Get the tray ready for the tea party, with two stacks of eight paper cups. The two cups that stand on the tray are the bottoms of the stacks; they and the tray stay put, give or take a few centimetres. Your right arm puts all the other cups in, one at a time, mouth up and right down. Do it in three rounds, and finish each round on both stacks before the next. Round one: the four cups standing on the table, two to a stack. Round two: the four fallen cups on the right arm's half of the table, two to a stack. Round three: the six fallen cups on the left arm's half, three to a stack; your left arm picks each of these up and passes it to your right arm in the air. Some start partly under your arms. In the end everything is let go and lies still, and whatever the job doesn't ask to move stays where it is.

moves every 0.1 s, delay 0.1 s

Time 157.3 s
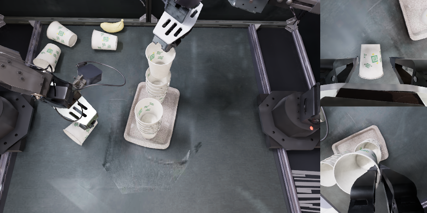C566 R504618341470595506554512584001 L451659308506599508420500560062

L494508502
L495507501
L495506501
L495506500
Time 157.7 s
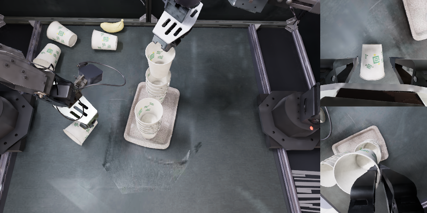C566 R504618341470595506554512584001 L451660308505600507420499560062

L495506501
L495506500
L496503500
L498502500
hold
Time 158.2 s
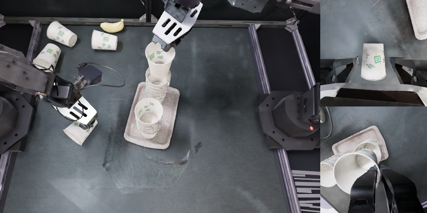C566 R504618341470595506554512584001 L450661308504600507420499560062

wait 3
R502508500 L497510501501500501500
R502517501499500499500 L495520501500500503500
R503524500 L497525502
R503528499498500499500 L500525502
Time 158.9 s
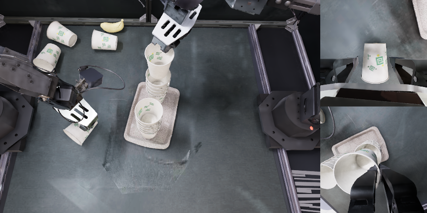C566 R504622341469595506554513583001 L449668309501600507420496560062

R502529499 L502522502500500499500
R503528499 L502519501
R503526499 L504514501500500498500
R502524500 L504510501500499498500
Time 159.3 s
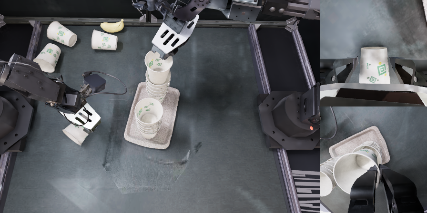C566 R503629341469595505554513583001 L450674309502600507420498561062

R502522500 L503505501
R503520500 L501502501
R503517500500499500500 L501501500501500499484
R502513500 L500500500501500499484
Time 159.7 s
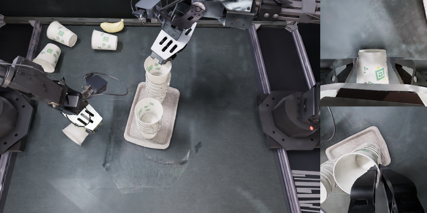C566 R503634341468595505554514583001 L450675309503600507420498560056

R502509500 L500500500500499500491
R503507500 L499500500500500500491
R504506500499499499525 L502491500500500499491
R503506499499499499525 L505482500500499497490
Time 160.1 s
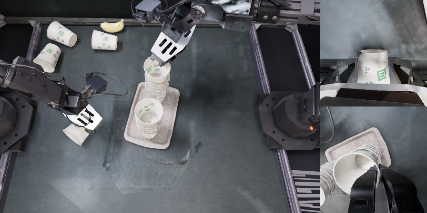C566 R502634341467594505554514583008 L450674309503600507420498560056

R503506499500499499517 L510469497498497496490
R504506499 L516460495496495496490
R503504499 L515468495497496497490
R500493499 L514475491494493499490
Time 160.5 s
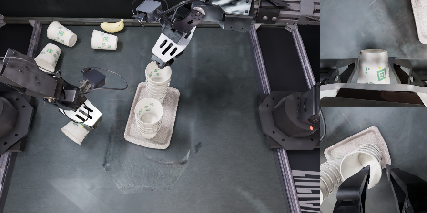C566 R503636341468595505554514583025 L452665308504600505418501557056

R497483501500500501500 L515477485490490500490
R495470498501500503500 L519475482487487500490
R493457496502500504500 L519477480486485500490
R494461495502500504500 L516483485489489500490
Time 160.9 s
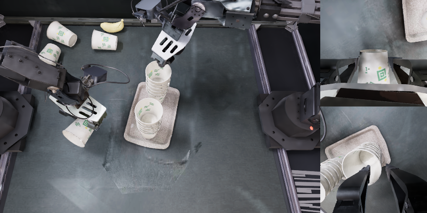C566 R503630341469595505554514583025 L457659303503600492411506544056

R496464484503500504500 L516484486490491500490
R498466472503501503500 L516484486490490500490
R499465463503500503500 L517482485490489499490
R499472472503500503500 L513486490493492499490
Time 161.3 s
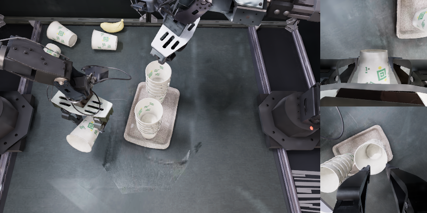C566 R503622334468595507555512583025 L460655299504598481406510532056

R500473475504502504500 L514485489492492499490
R501471472505505505500 L515483487491491500490
R500468467505505505500 L516481486490490500490
R501467463505505505500 L517481484489490500490
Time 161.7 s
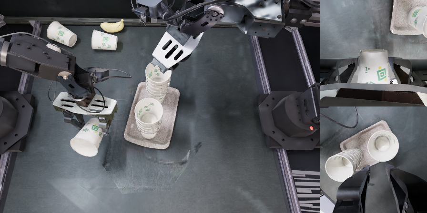C566 R504616325467593513558510581025 L464651295505596472403511522056

R502468464506506506500 L518480483488489500490
R502468467506506506500 L518480484489489500490
R503469466506505506500 L519479484489489499490
R503471464506506506500 L520479485488489499490
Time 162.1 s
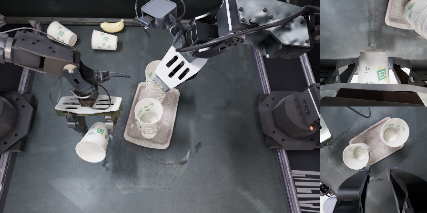C566 R505608313464591521564507577025 L468646291508592461401512507056

R503472465506506507500 L519479486488490500490
R501477463506506507500 L519479486488489501490
R498481462507507507500 L521478486488489500490
R497486463507507506500 L520478487489490499490
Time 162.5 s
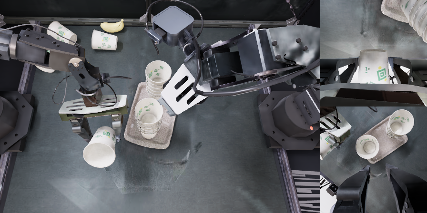C566 R506601300460587530570507571025 L474641286512586450401510492056

R493491463507507506500 L520479487488489500490
R490495462507508507500 L521480487488488501490
R489497465507507507500 L520481488489489501490
R489499465507507507500 L522480488489490500490
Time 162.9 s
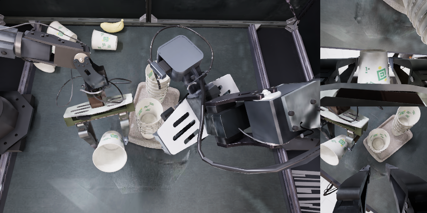C566 R503601285458581541576507565025 L480637282518579441403505477056

R489499468507507508500 L521482489489491500490
R490499472506506507500 L520483492490492500490
R492497477505505507500 L518484493491493499490
R494496483504506507500 L516483493492493499490
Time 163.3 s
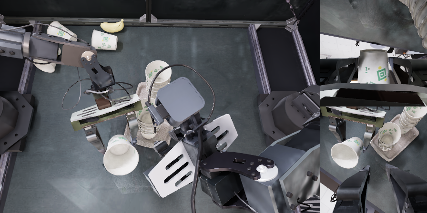C566 R501603277456576548579508561025 L484634280522573435405501469056

R496495488504506507500 L514482493494494499490
R497495492504505506500 L512483493495496499490
R497495494503504505500 L512483494495496498490
R497494494502504505500 L510484493495497498490
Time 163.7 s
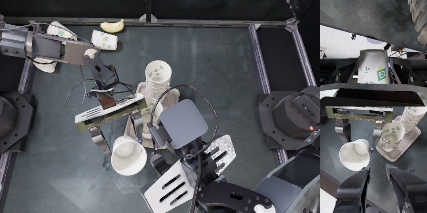C566 R499604273455572553582509557025 L488631279525569433407498463056

R498493495502504505500 L509484493495497499490
R498493494502504505500 L509485493496498499490
R499494495503504505500 L510485493496497498490
R499493496502503504500 L506487494497498498490
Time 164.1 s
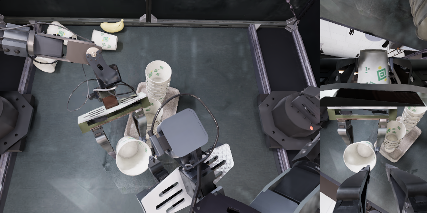C566 R499604271455569557584510554025 L490630278528567431409496459056

R500492498501502504500 L504488495
R500492499500501503500 L503489495
R500492500500501503500 L503489495
R500492499 L503490495
